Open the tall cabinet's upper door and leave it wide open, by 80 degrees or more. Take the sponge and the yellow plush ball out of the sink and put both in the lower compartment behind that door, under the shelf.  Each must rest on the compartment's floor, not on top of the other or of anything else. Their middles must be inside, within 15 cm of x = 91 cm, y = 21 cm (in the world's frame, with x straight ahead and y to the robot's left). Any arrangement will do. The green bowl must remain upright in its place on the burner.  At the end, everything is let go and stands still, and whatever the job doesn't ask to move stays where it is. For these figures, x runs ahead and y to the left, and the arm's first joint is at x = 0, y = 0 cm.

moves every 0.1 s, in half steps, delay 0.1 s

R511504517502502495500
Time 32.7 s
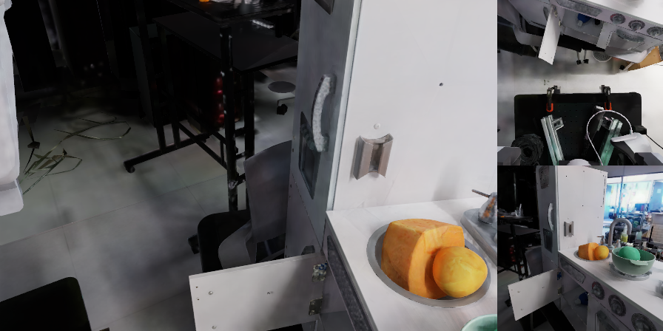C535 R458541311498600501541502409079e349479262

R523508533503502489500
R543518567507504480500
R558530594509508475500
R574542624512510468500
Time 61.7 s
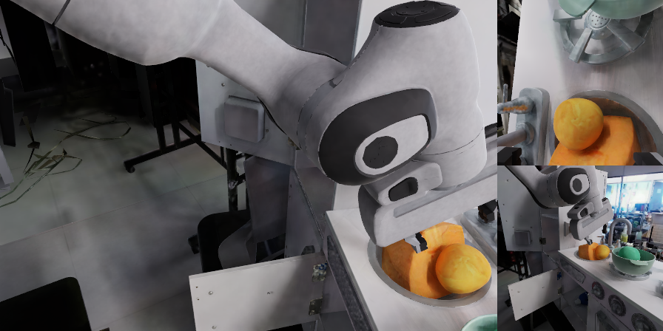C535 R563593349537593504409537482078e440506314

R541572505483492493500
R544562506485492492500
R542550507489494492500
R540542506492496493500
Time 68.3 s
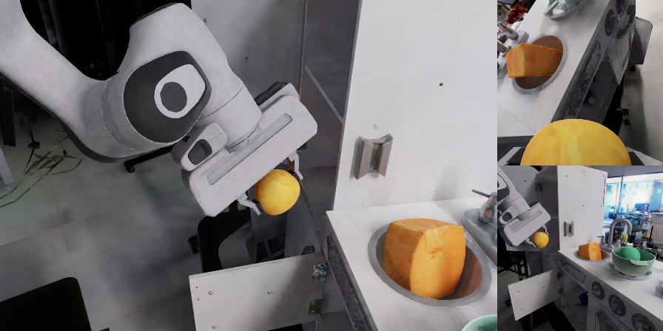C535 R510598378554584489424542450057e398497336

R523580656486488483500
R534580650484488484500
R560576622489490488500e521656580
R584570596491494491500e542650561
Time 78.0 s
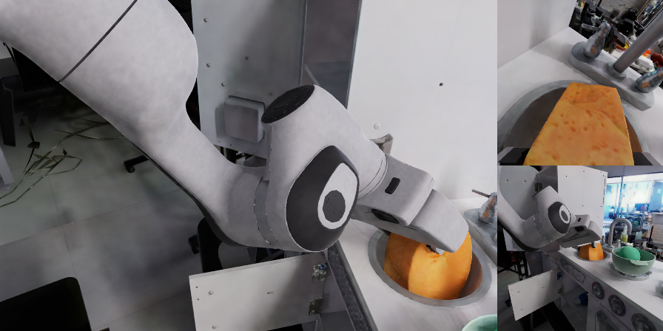C535 R559607361566575504547463420066e437514326

R508506502501502497495
R505502497499502498493
R501500497500500500493
R497498499500500500493
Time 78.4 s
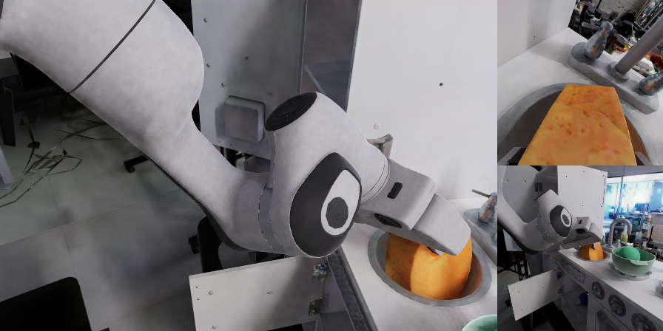C535 R561608362567574504546463419055e438516327

R496498497500500500493
R496500497500500500495
R495500498500500500495
R495500498500500500506
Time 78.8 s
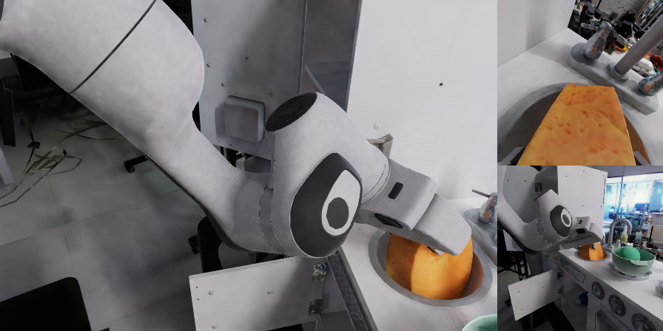C535 R561608362567574504546463419053e438516327

R495500498
R495500498
R495500498
R495500498
R496500500
R496500500
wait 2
R489476492
R480450484
R463418474
R448390467
R434378463
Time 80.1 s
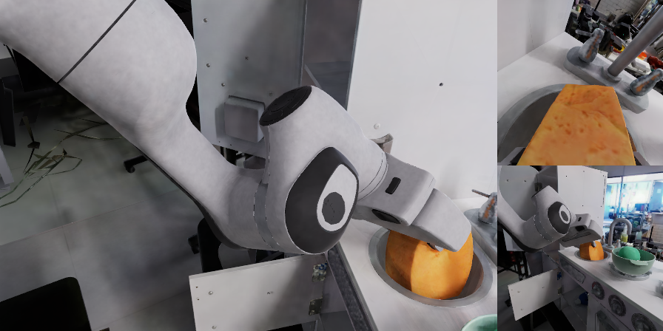C535 R559603360568573504545462419053e435512326

R424380461
R430406467
R438430474498500505500
R456460481497500506500
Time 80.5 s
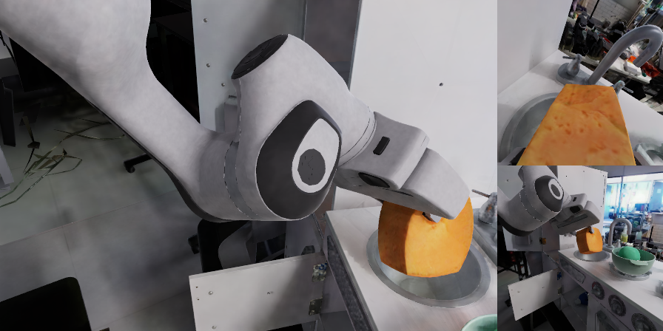C535 R551586356569572505545463419053e427499323

R472478486497500506500
R484490491497498506500
R492492493496498505500
R495490496495498503500
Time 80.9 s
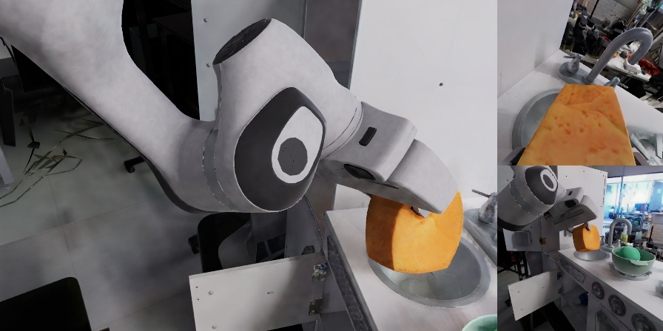C535 R548585354568573505545464418053e424495321

R498488496
R499486498
R499488498
R500494500
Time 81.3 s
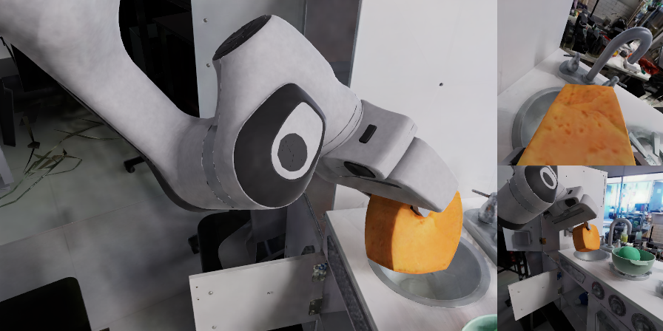C535 R548584354567574504545463419053e423495320

hold
R498504501
R498506501
hold
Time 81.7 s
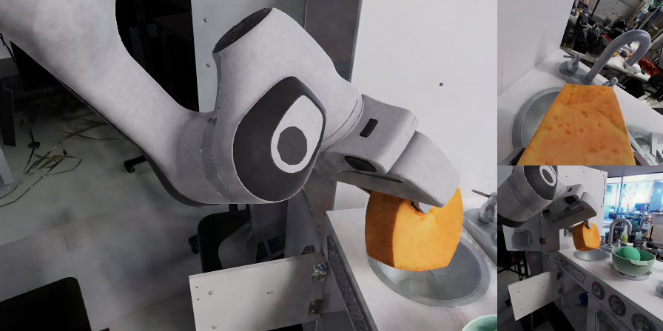C535 R547583354567574504546462420053e423494320

hold
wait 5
R479500502504500500500
R454502504509500500500
R406502508515498499500
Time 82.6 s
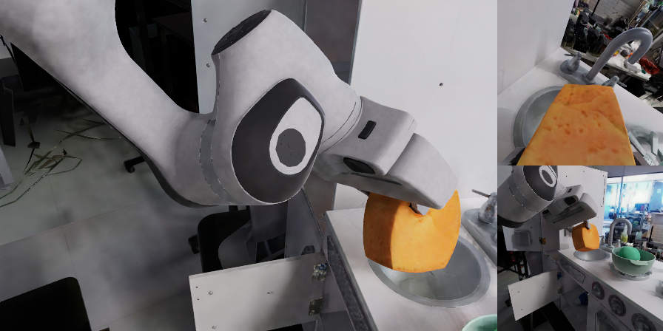C535 R547584354567574504546463420053e422493320

R364500510521500498500
R333502515526500497500
R315504520530500500500
R330510540532502501500
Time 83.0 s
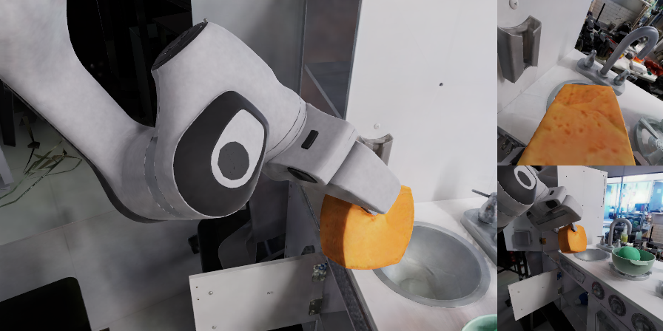C535 R530585357568572511548468418053e413490323

R351516556534502500500
R394524589534504500500
R430532618535504497500
R463538641536504494500
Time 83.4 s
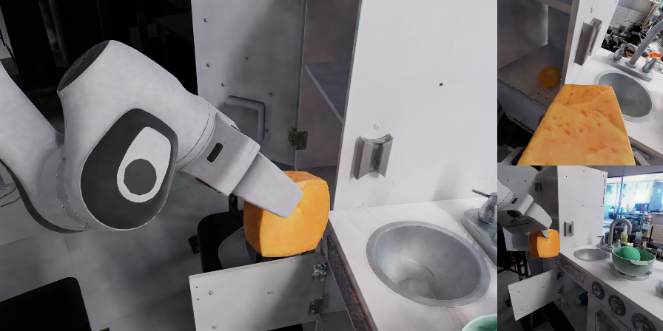C535 R507589368566571523550481415053e400489327

R483546657535504493500
R497552670534504491500
R503556678534504491500
R521558673531502490500
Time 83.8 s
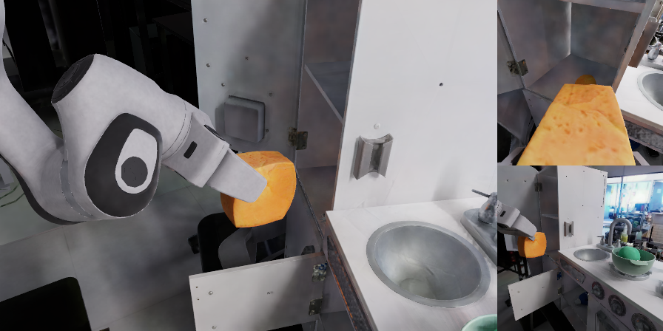C535 R499596392566567536550497414053e398498337

R536558667531502490500
R566550642527502490500
R585544620522502490500e567616548
R605536593517502493500e584604529
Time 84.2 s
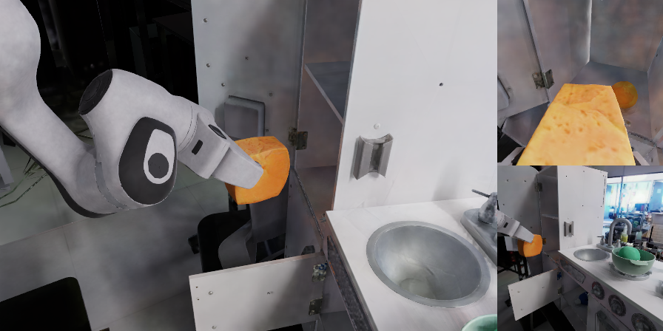C535 R501603410566562542550504414053e400510346

R616530576512502493500
R625524562507502496500
R625522558504500495500
R617522557
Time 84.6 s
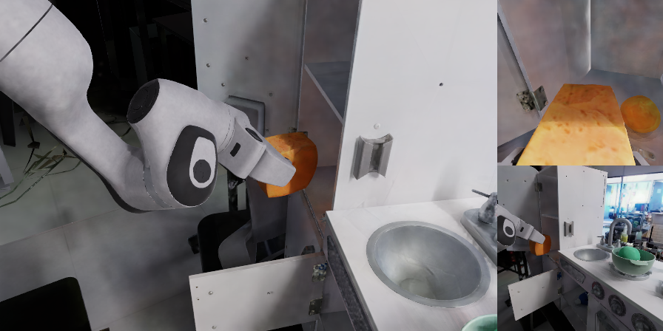C535 R518606419568559544549508413053e413522347

R615524556
R594528551
R575530546
R554534541
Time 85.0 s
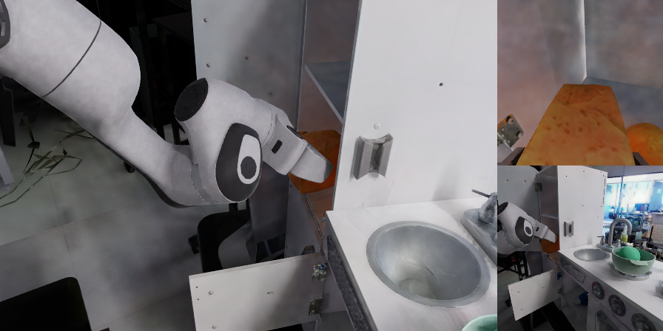C535 R533608423569558544549509413053e424530345

R542536539
R534536534
R531536531
R521528527
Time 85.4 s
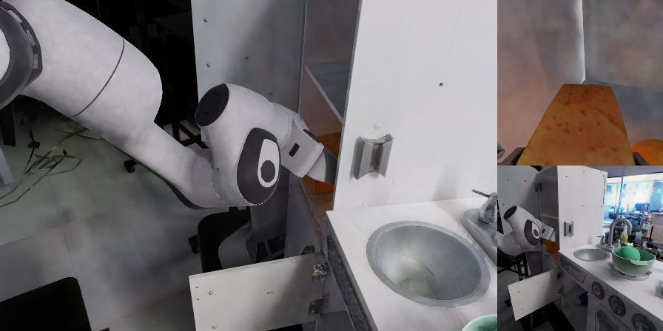C535 R538611425569558544549509413052e429537344

R514522522
R506516519
R501514518
R500514516
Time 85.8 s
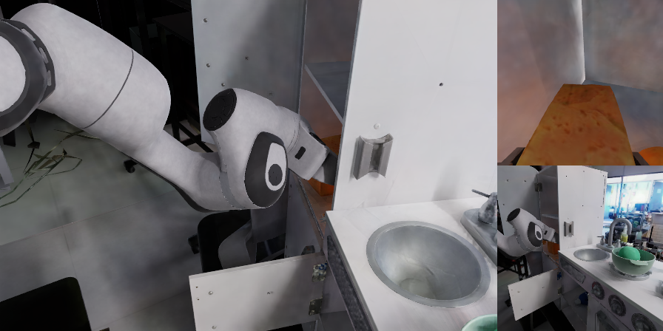C535 R540612426569557545549509413052e431540343

R500514516
R499514512
R500510509
R502506504
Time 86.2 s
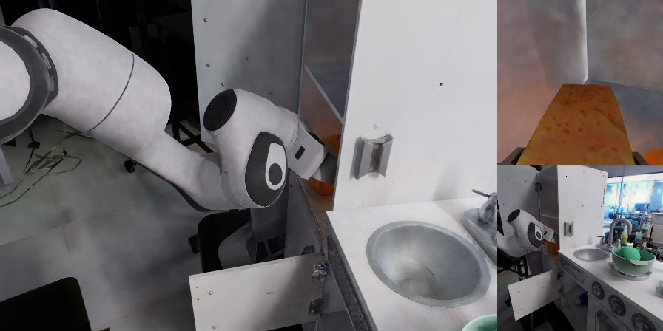C535 R540613428569557545550508414052e431542343

hold
hold
hold
hold
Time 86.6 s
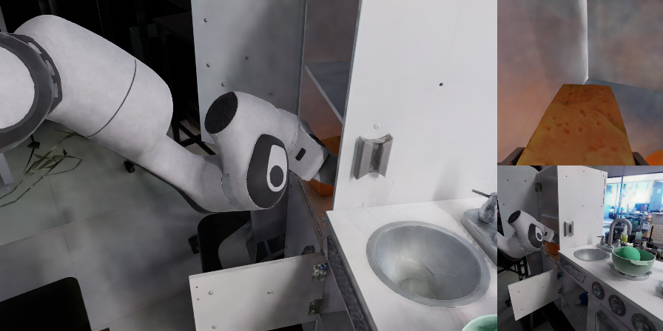C535 R540614428569557545550508414052e432543343

hold
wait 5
R497498499500502500527
R497498499500502500527
R497498499500502500518
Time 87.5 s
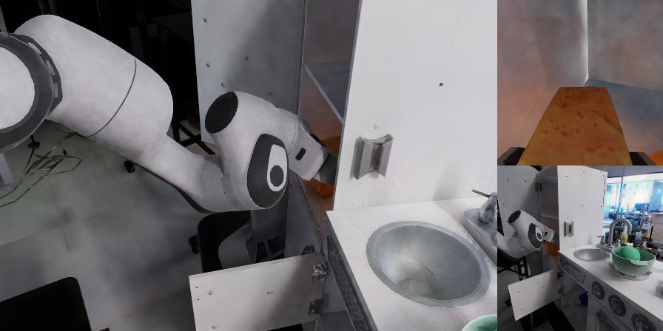C535 R540614428569557545550508414079e432543343

hold
hold
R500498496
R500500496
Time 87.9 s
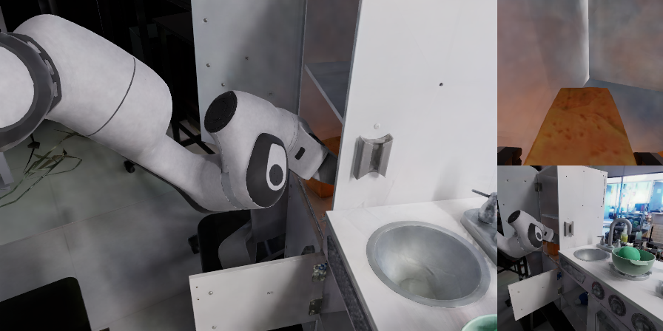C535 R540614428569557545550508414077e431543343

R500500496
R484490488
R470478478
R451460468
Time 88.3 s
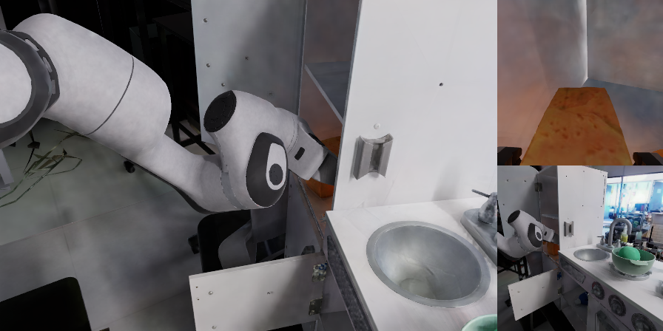C535 R539614427569557544549507413077e430541344

R437446459
R422438453500498504500
R413438449499498507500
R396436447495498512500
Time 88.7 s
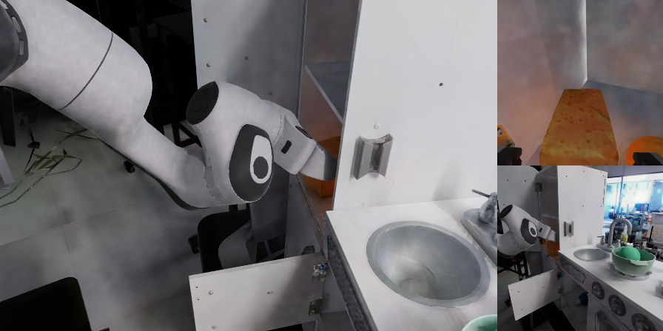C535 R533608424569557544549508413078e424531345

R383434447492496515500
R384438454490494515500
R392442456490492515500
R416456463490492510500
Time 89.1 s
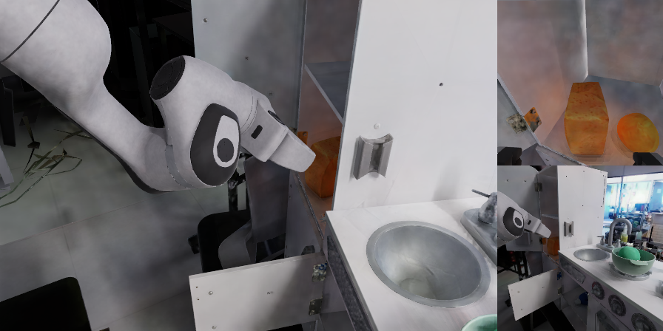C535 R520599419566562543548510413077e416516343

R438468470490492507500
R464478479493494504500
R480486488494494501500
R491490496495494498500
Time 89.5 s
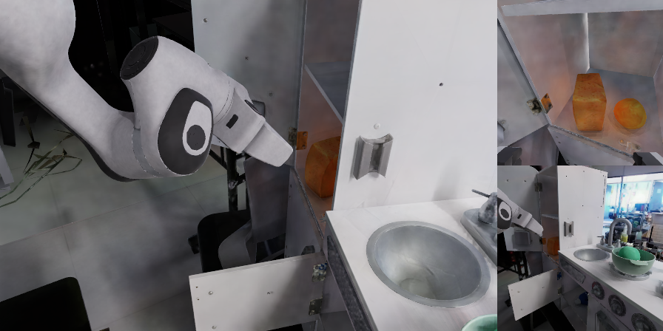C535 R511595415563566542547511413077e411506340

R497492499495492498500
R499492503496492497500
R500492504496492497500
R500490504496494497500
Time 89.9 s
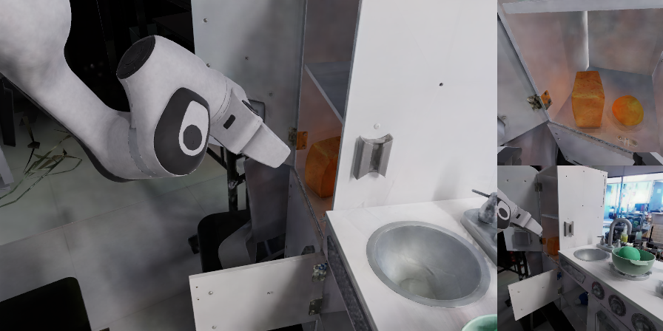C535 R510595414562566542548510413077e410505339

R502492504
R502496504
hold
hold
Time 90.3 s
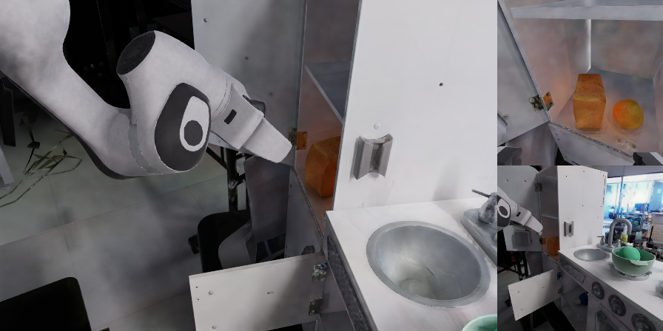C535 R510594414562566542550508414077e410504338

R501504502
R500502504
R502502504
hold
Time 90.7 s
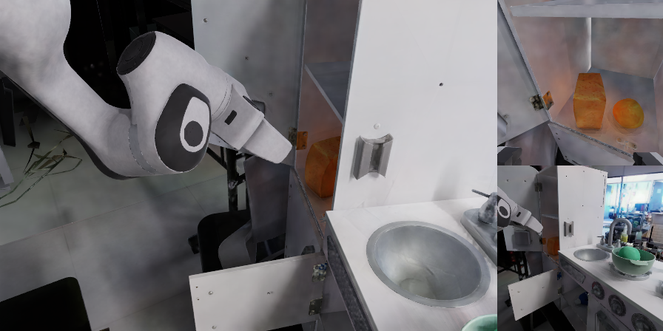C535 R510594414562566542550508414078e410504338

hold
hold
hold
hold
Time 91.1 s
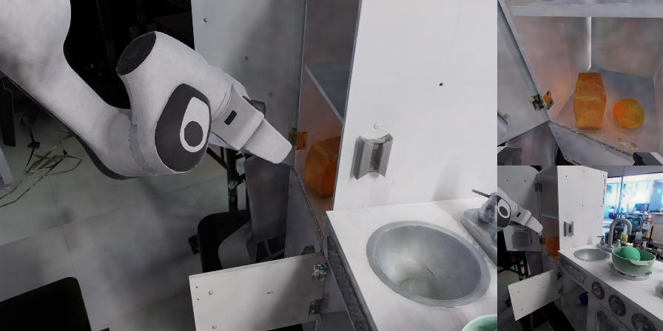C535 R510594414562566542550508414078e410504338

hold
hold
hold
hold
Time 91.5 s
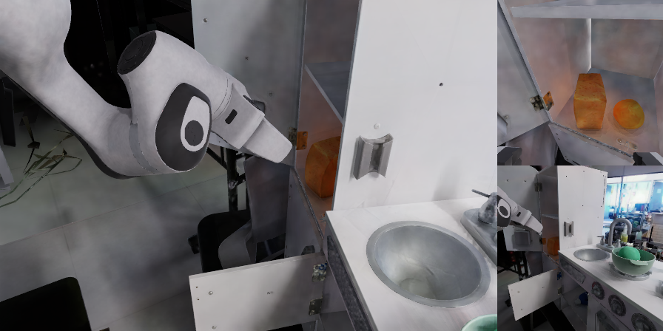C535 R510594414562566542550508414078e411504338

hold
hold
hold
hold
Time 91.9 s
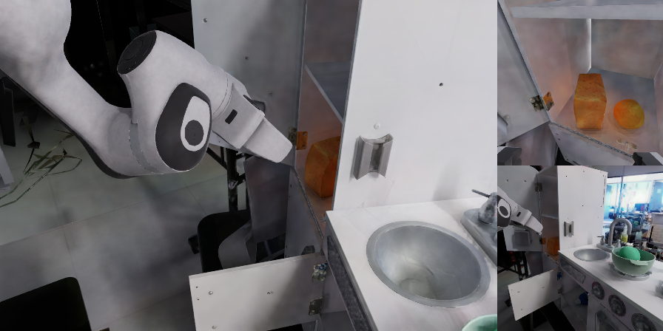C535 R510594414562566542550508414078e411504338

done
